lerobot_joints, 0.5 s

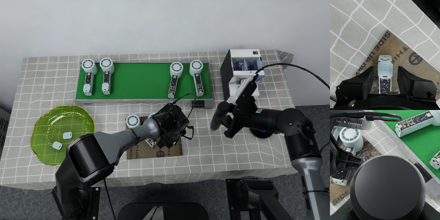R joints -7 57 -47 40 63 -68, 227 -189 235, 43 54 -72, 78 -63 -1, 37. L joints -58 115 -83 -1 61 -98, 200 -44 57, 0 -1 -100, -63 78 -1, 40. Camera -9 7 857, 38 -3 -92, -5 -100 1
{"right_j1.pos": -6.9, "right_j2.pos": 57.5, "right_j3.pos": -46.7, "right_j4.pos": 39.8, "right_j5.pos": 62.9, "right_j6.pos": -67.6, "right_grip.pos": 37, "left_j1.pos": -58.4, "left_j2.pos": 114.6, "left_j3.pos": -83.2, "left_j4.pos": -0.8, "left_j5.pos": 61.0, "left_j6.pos": -97.9, "left_grip.pos": 40}

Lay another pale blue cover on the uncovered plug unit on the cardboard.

{"right_j1.pos": -7.2, "right_j2.pos": 56.9, "right_j3.pos": -47.2, "right_j4.pos": 40.6, "right_j5.pos": 62.2, "right_j6.pos": -67.3, "right_grip.pos": 0, "left_j1.pos": -47.0, "left_j2.pos": 95.9, "left_j3.pos": -60.6, "left_j4.pos": -0.9, "left_j5.pos": 57.6, "left_j6.pos": -81.7, "left_grip.pos": 42}
